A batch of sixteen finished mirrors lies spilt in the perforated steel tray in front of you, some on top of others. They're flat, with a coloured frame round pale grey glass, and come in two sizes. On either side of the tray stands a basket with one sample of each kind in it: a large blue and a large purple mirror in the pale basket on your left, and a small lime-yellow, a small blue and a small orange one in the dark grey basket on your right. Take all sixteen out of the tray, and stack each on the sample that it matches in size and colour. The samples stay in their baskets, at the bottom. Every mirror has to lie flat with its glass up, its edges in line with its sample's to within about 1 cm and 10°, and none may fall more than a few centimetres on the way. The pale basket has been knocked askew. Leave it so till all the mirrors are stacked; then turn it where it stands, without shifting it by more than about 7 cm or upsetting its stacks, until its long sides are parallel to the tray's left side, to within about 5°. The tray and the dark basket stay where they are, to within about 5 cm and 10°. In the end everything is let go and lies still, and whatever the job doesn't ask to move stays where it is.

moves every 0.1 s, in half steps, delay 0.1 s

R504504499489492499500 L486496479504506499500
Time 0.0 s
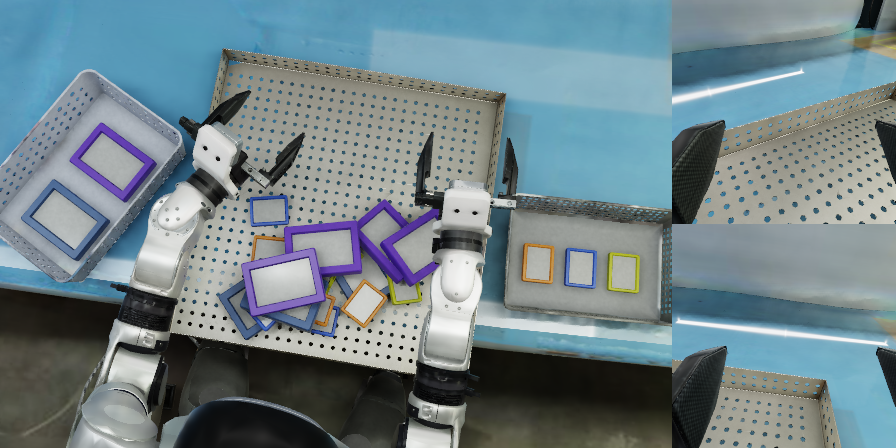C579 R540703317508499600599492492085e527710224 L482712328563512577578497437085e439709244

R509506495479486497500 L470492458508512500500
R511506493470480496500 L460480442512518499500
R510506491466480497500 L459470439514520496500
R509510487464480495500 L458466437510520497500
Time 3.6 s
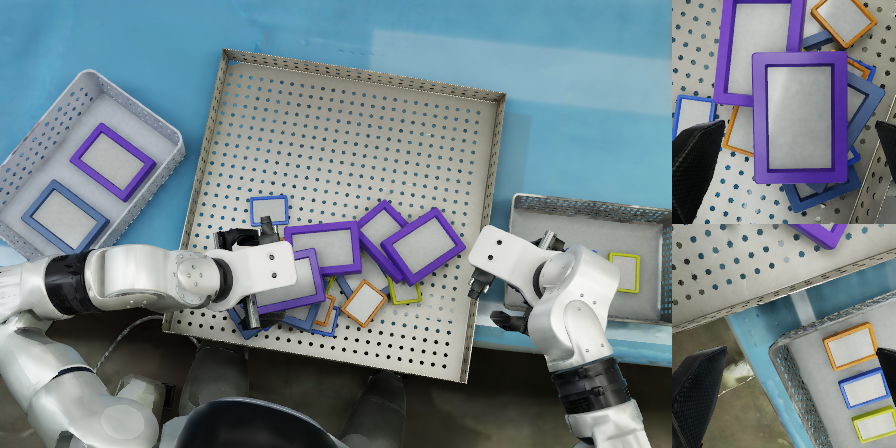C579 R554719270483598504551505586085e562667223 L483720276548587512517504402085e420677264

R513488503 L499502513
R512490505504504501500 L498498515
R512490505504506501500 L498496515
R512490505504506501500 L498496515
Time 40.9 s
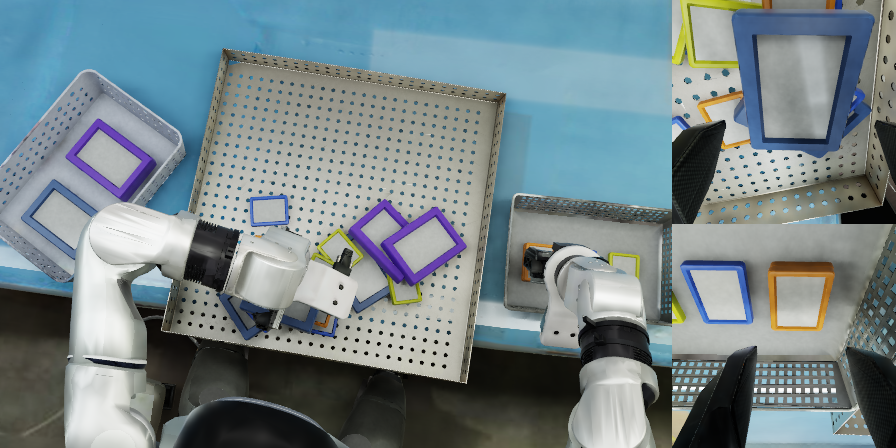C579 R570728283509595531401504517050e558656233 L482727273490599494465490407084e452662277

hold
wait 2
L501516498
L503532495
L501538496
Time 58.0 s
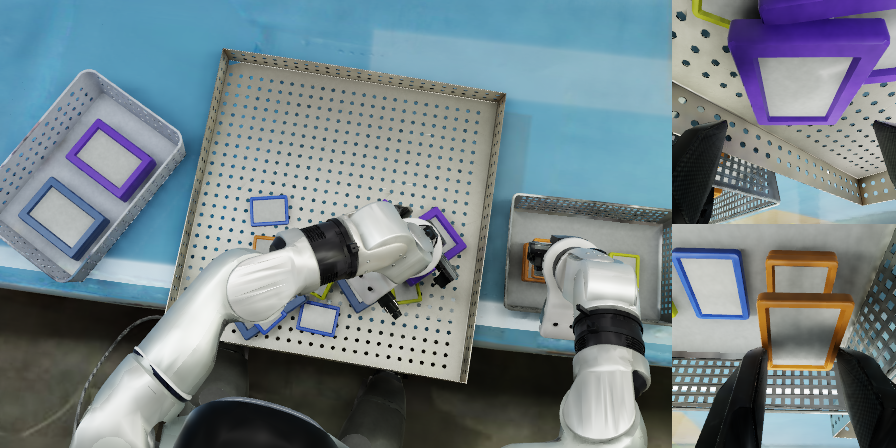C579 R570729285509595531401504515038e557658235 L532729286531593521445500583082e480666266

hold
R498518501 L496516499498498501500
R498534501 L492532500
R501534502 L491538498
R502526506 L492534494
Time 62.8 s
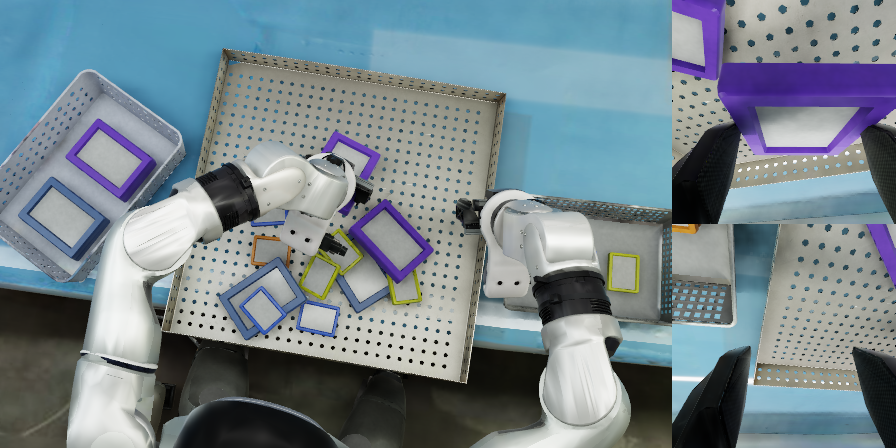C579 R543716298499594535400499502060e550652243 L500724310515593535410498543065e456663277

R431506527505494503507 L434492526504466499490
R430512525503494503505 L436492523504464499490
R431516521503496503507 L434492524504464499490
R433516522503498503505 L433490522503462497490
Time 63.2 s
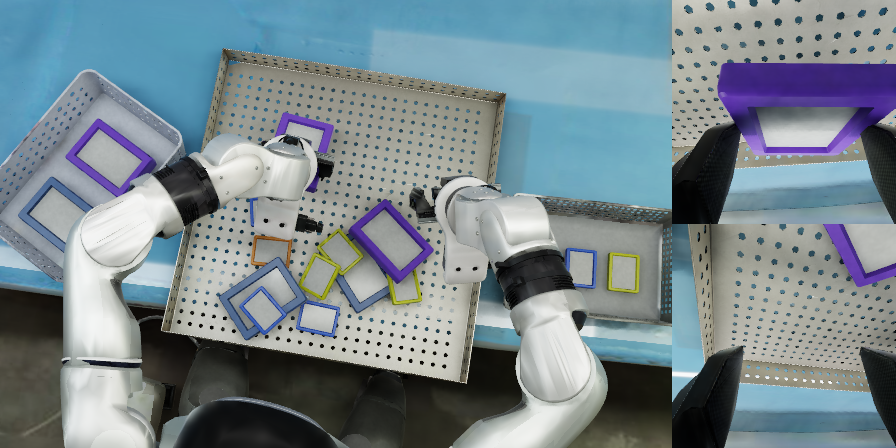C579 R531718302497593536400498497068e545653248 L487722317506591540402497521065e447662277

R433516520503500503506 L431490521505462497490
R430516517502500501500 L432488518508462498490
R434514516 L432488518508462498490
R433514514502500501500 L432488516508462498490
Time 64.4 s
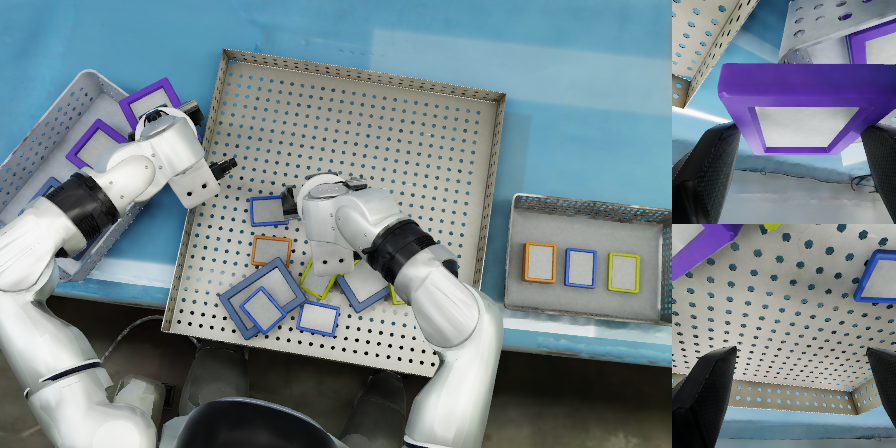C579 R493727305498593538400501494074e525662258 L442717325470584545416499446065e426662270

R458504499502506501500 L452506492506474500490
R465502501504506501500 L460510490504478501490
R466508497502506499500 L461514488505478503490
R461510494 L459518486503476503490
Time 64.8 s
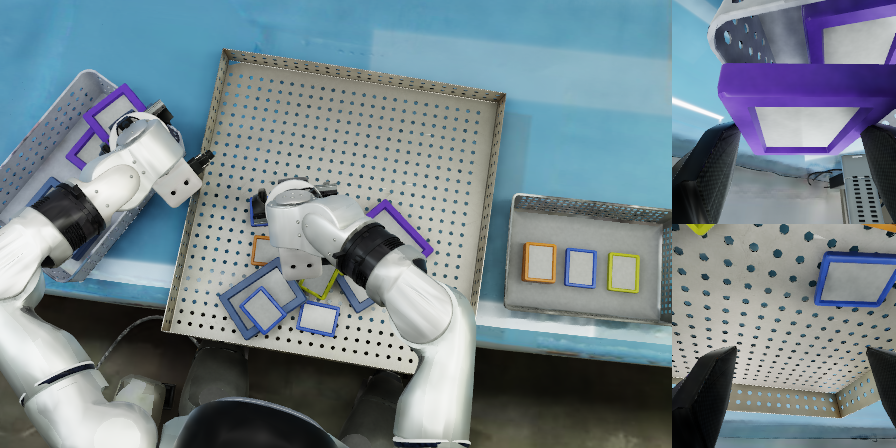C579 R485728304500592539400502495074e520666259 L433719323462582542426500433065e423663268

R476508496 L470512489502482501490
R482508496 L475512490502486501490
R482508496500504500500 L476514488501488502490
R482508494 L480514489501490504490
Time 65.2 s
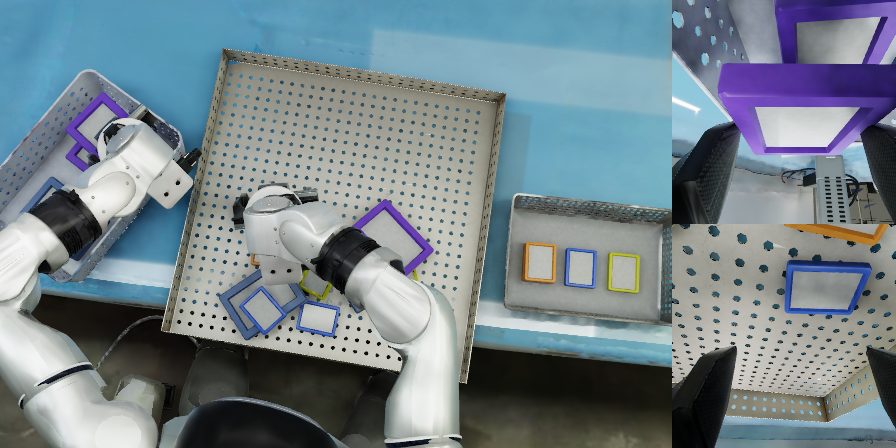C579 R480729303501592540400502496074e516667259 L428720322457581539433501425065e422665268

R486508495 L483512490501492502490
R489508497 L483510490501492502490
R487508497500504500500 L483510490501492502490
R488508495 L483510490501492502490
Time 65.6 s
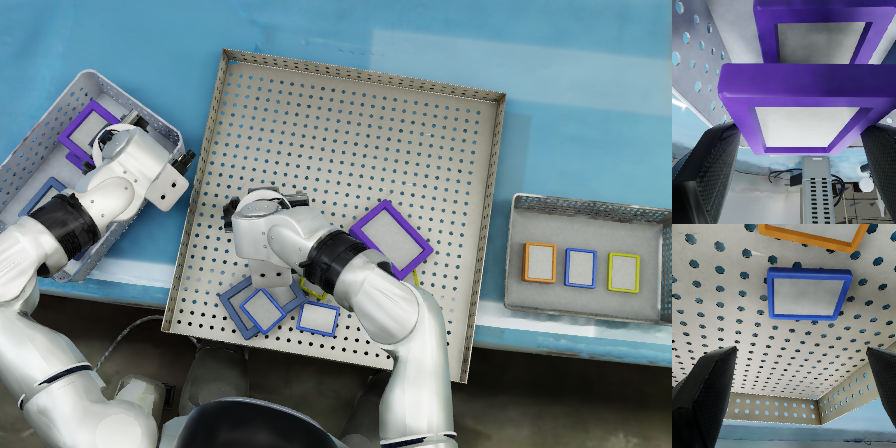C579 R478730303502592540400503497074e513668259 L426722321455581538437501422065e421665267

R491506496 L485510492501494502490
R498504499 L492506492
R498504499 L495504495
L497504495
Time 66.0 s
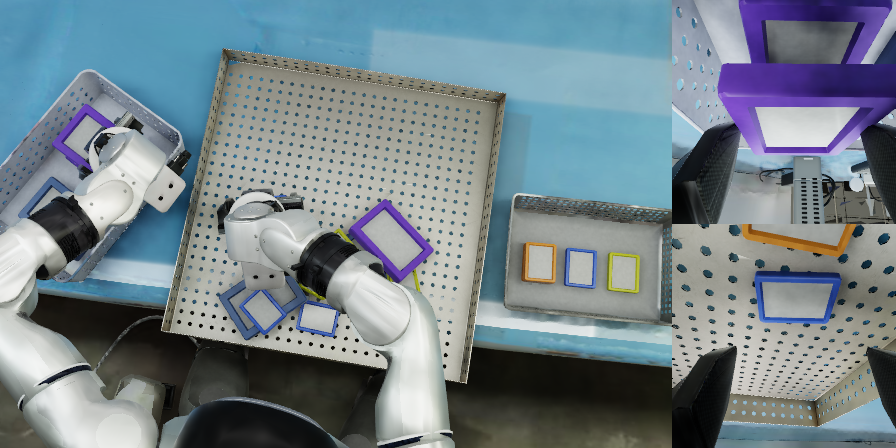C579 R477731302502592540400503498074e512669259 L425722320454581537439502420065e421666267

L495504497
R499504496 L497504497
L498502499
hold
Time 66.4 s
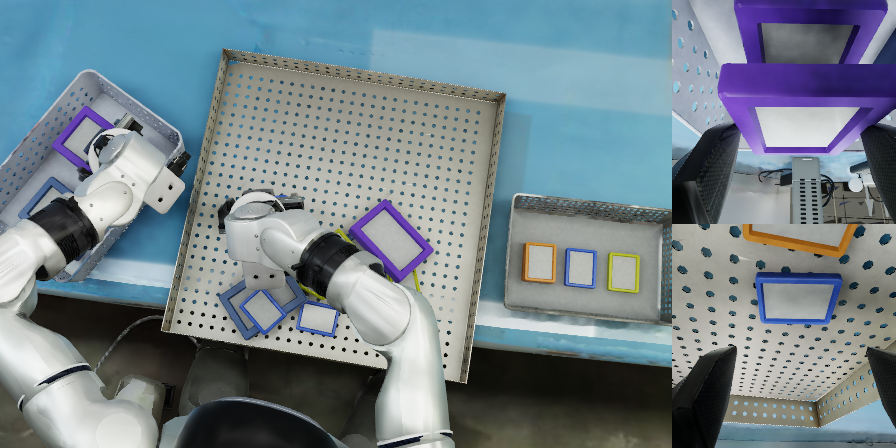C579 R477731302502592540400503499074e512669259 L424723319453581536440501420065e421666267

hold
hold
hold
R502514499502502499500 L501512502
R504528499506502500500 L502524501
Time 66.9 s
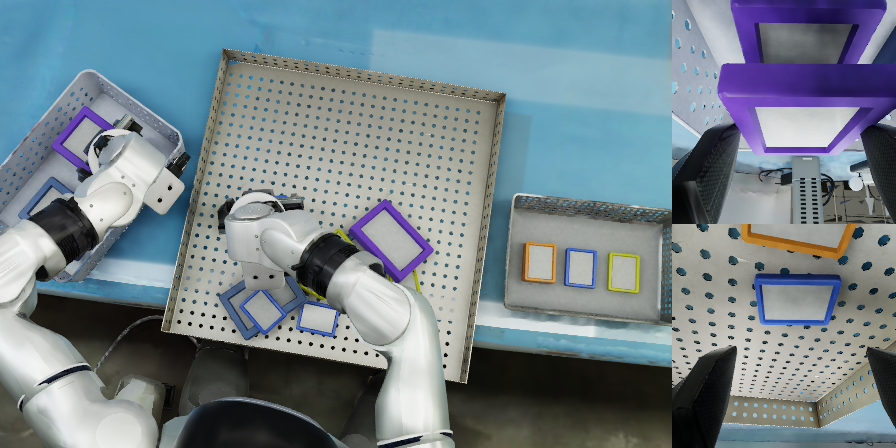C579 R477732302502592540400503500074e512670259 L424724319453581536439500420065e421667267

R504536501506502500500 L502528501
R501536504 L499526502
R502526508 L497522503
R502520508 L499518502
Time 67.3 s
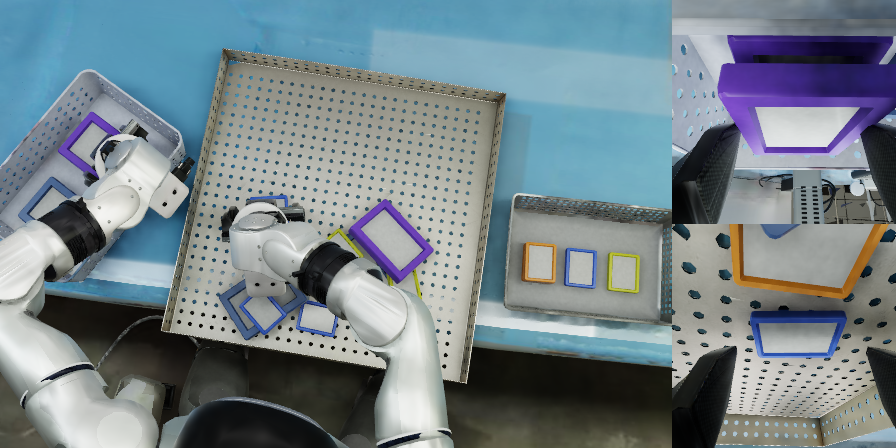C579 R477739301502591540400502501074e512673258 L425728319453581536439500421065e422669267

R504512507 L498512501
R502510506 L498508501
R501504504 L498506501
L498504501
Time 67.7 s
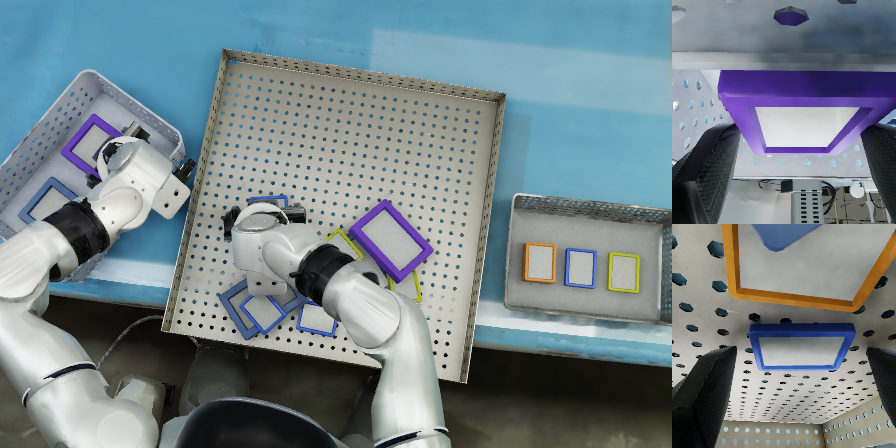C579 R477741302502591541400502501074e511675258 L425730319453581536439501420065e422670268

hold
hold
R502500501501498498465 L500502500501500502514
R502500501502498499465 L500502500501500502514
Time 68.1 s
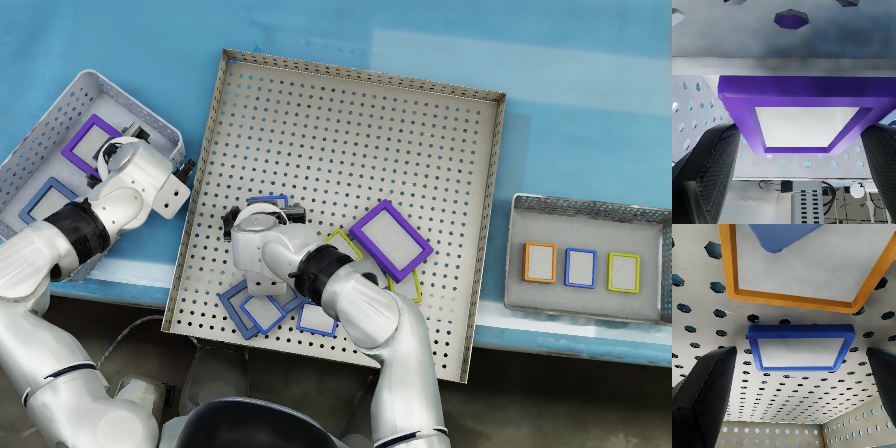C579 R477741302502591541400502501061e511675257 L425730319453581536439501420068e422670268

R501500502500498500478 L500500500501500502510
R500500500500500500482
R500500500500500500482
R500500500500500500482
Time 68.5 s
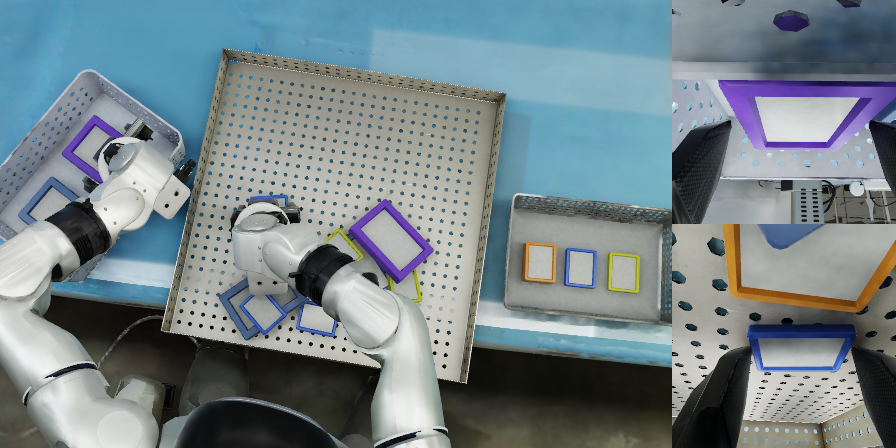C579 R477741302502591542400502500057e511675258 L424730319453580537439500420078e422670268

hold
R500492500 L500490500
R500484500 L500482500
R498470501 L502466499
R498460501 L502456501
R495458497 L504452501
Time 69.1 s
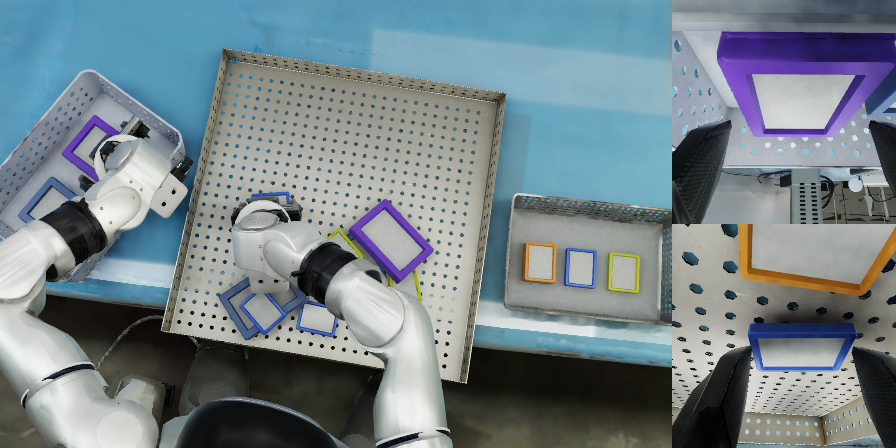C579 R478737303503590543400503500057e512673258 L424725320452579537440500420078e422668267

R495460495 L504456501
R493474498 L506472498
R495488497 L506488498
R496494499 L506496498
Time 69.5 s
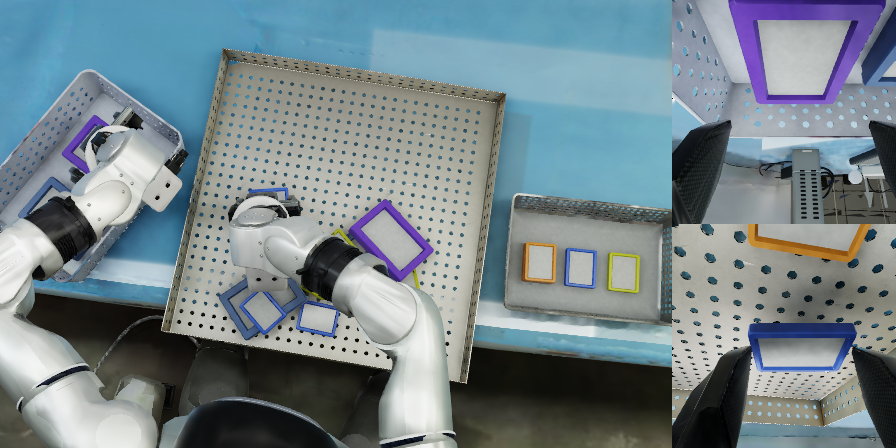C579 R478732302503590543400503500057e514670259 L424720320452579537439500420078e421665267

R496496499 L504496501
R498496501 L502496501
R496496501 L502496501
R498496501
hold
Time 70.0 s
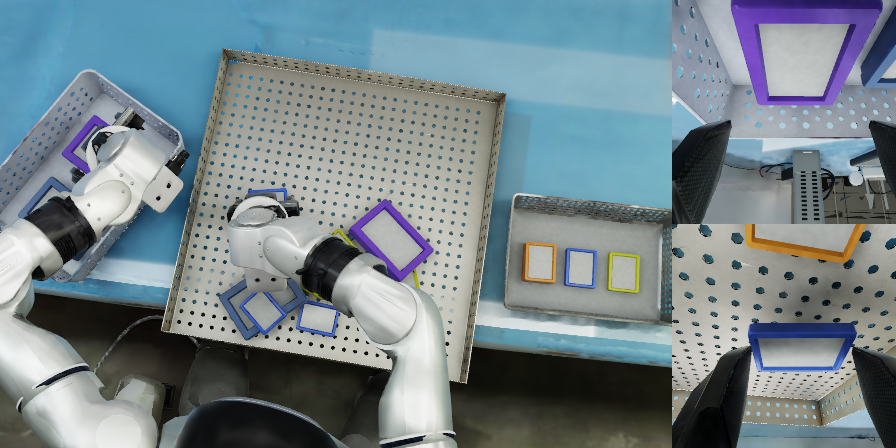C579 R477732302502591542400503500057e514670259 L424720320452580537439500420078e421664266

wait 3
R526496505498510501490
R551494511494520502490
R570492512492528502490
R570494508492530502490
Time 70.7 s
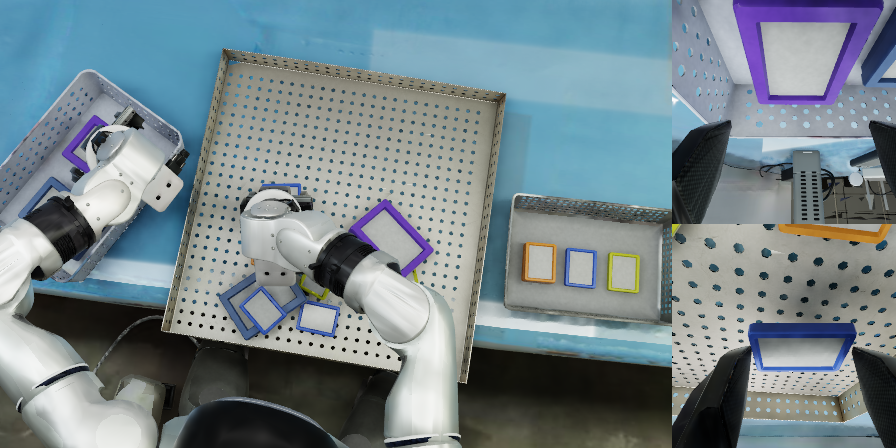C579 R485730304506591540401502510057e518669259 L424720320452580537439500420078e420664266

R574494507492532502490
R572494507493532504490
R574494505493534504490
R573492503495534503490
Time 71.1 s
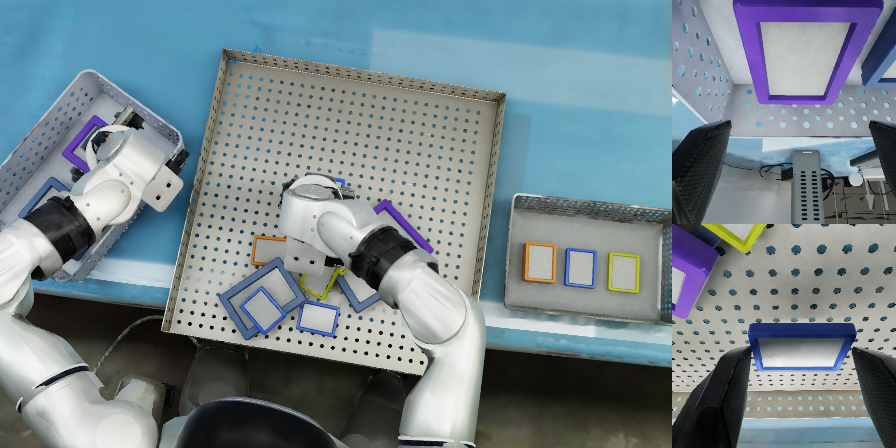C579 R500729306513593534405502530057e526667258 L424720320452580537439500420078e420664266

R575492503497534503490
R575490503497532505490
R575490501497532505490
R574490499497534505490
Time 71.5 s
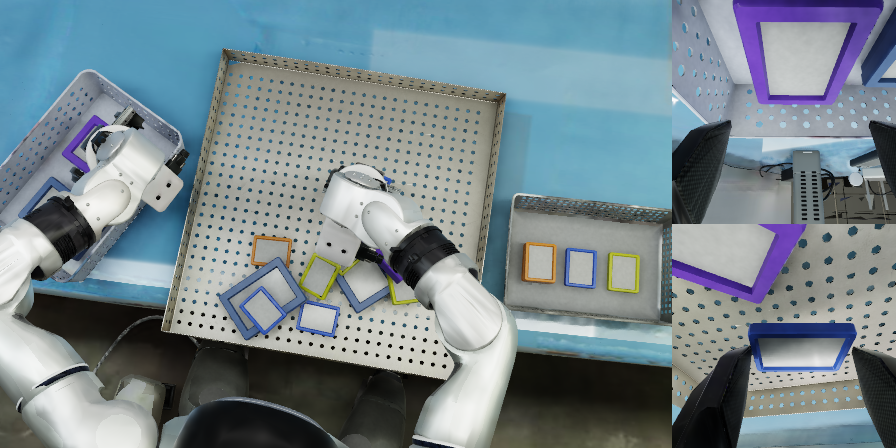C579 R515726307518594530413501549057e533666256 L424720320452580537439500420078e420664266

R574490497497534505490
R576490496499534504490
R577488494499536502490
R577488492501536502490
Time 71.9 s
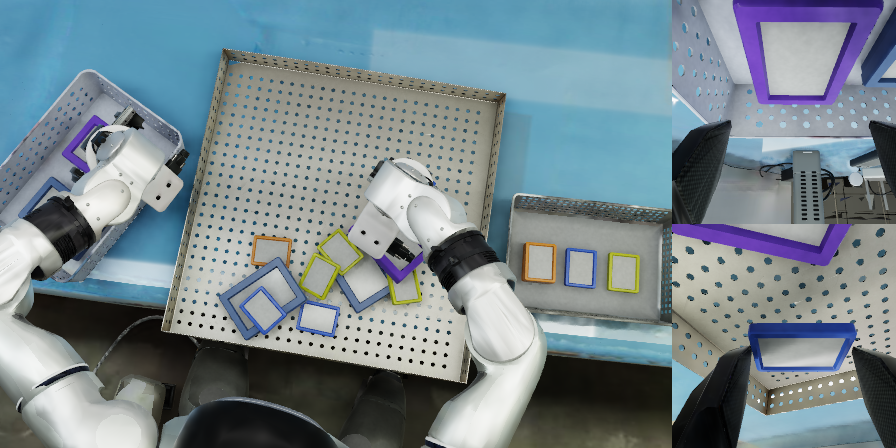C579 R529724306522594524425501566057e539665253 L424720320452580537439500420078e420664266

R578488489501536504490
R580488489501536504490
R575488486503536503490
R577488486503538503490
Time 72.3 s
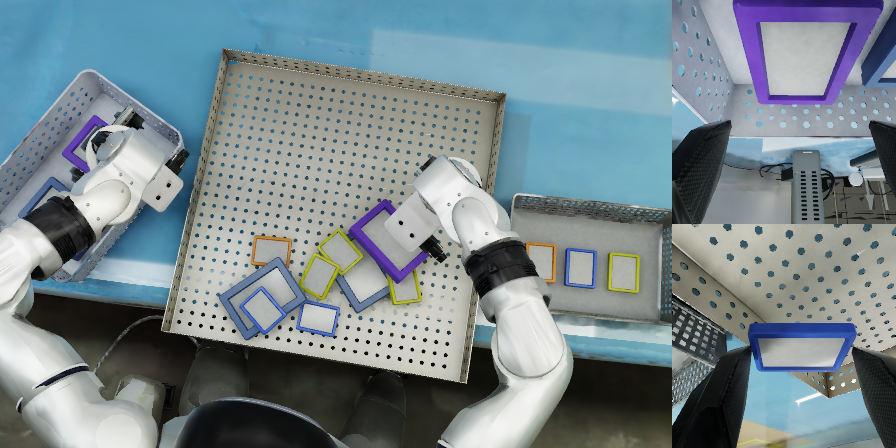C579 R544722304526595520441499581057e545664250 L424720320452580537439500420078e420664266

R578492481503538503490
R575494478503538503490
R578498473502540501490
R575500472503540503490
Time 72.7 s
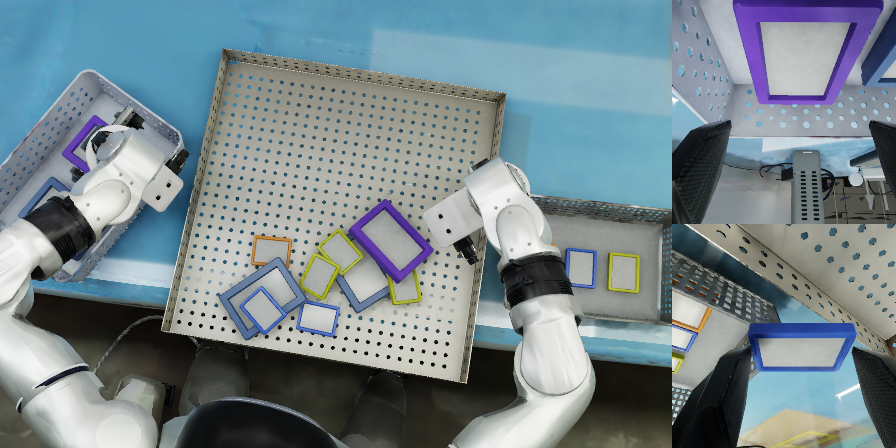C579 R558720300528595515462497592057e549664246 L424720320452580537439500420078e420664266

R574508466503540503490
R573512462503540503490
R567520457501540502490
R563524456501538502490
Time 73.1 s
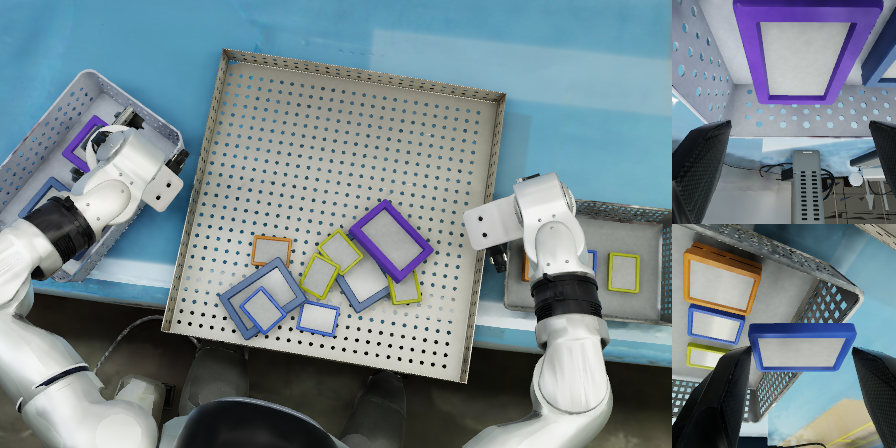C579 R570722292530595508485496599057e553665242 L424720320452580537439500420078e420664266

R542518470501526502490e510518485
R534516474501522502490e508518485
R534514474500522500490
R536514472499522498490
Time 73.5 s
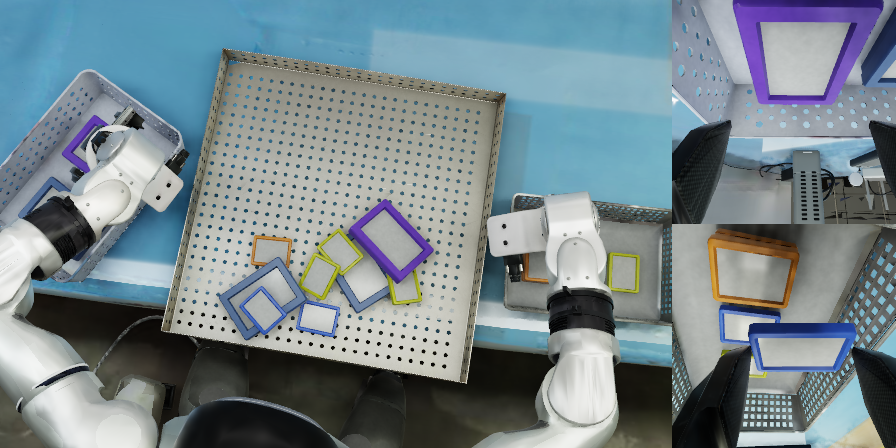C579 R576726287527596504500496600057e555667239 L424720320452580537439500420078e420664266

R531512477499518498490
R524512481500514500490
R522510482500514500490
R520510482500512500490
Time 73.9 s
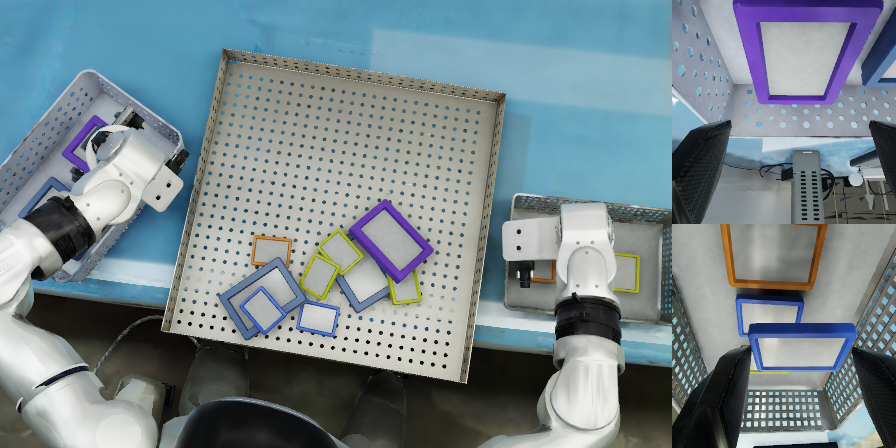C579 R580728283528596500508497600057e555669238 L424720320452580537439500420078e420664266

R518510483501512498490
R519508485501510498490
R517508485499510498490
R513508488500508500490
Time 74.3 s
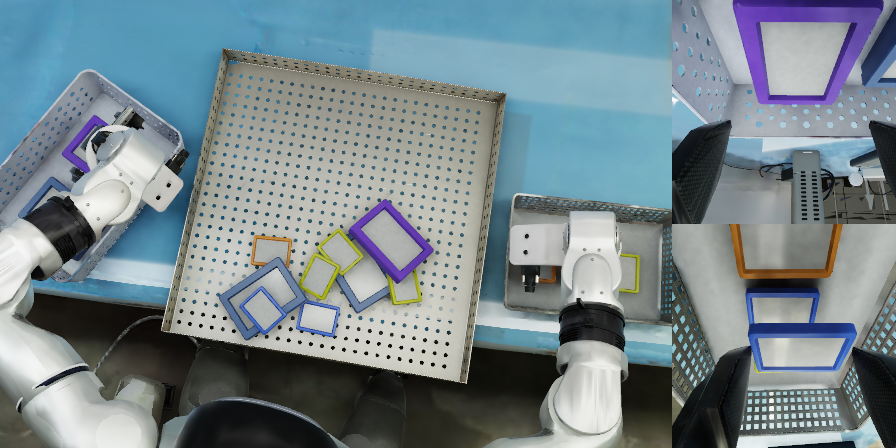C579 R582729281529596499514497599057e556669237 L424720320452580537439500420078e420664266

R513508488500508500490
R508506492
R509504494
R507502494
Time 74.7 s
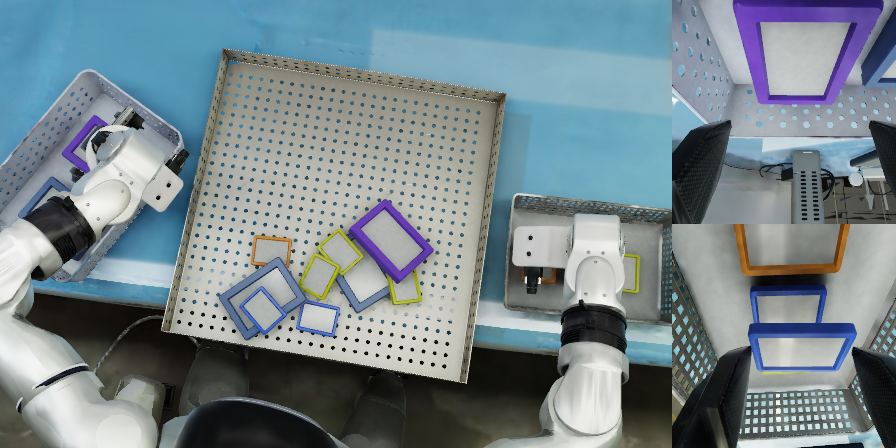C579 R583730280528596499516497599057e556669237 L424720320452580537439500420078e420664266

R507502494
R507502494
R505504495
R505502497
R503502497
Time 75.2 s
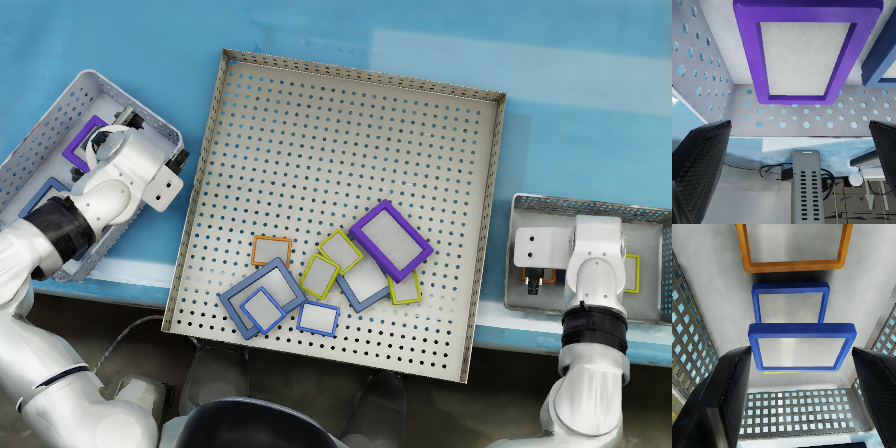C579 R584730280528596499517496598057e556670236 L424720320452580537439500420078e420664266

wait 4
R501516498
R503534497
R503536497
R502530501
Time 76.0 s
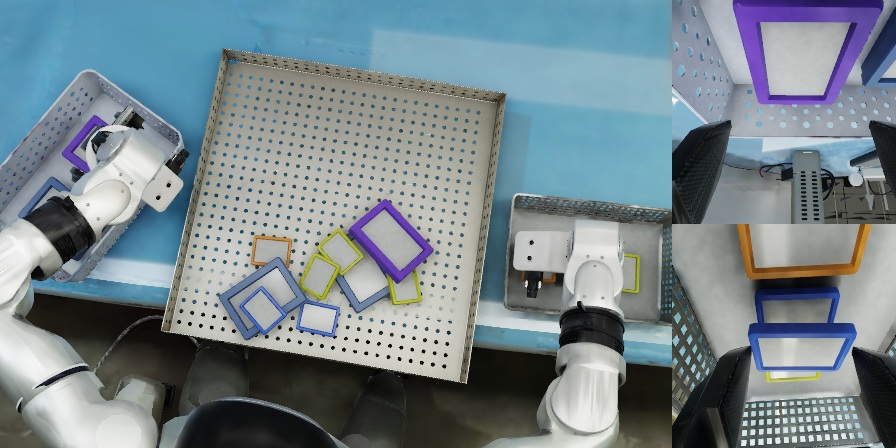C579 R584735279528596498518497598057e556672237 L424720320452580537439500420078e420664266

R502520501
R500516500
R500508500
R498504501
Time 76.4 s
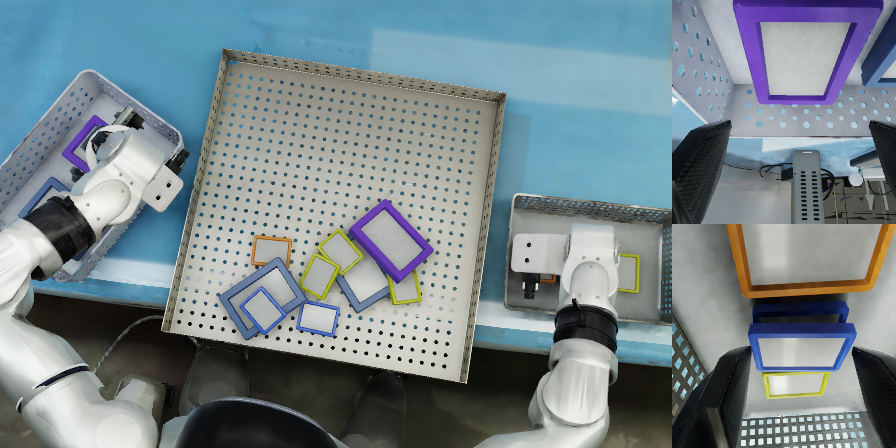C579 R584738279528596499518496598057e555674238 L424720320452580537439500420078e420664266

hold
hold
R498502501498498501514
R498502501498498501511
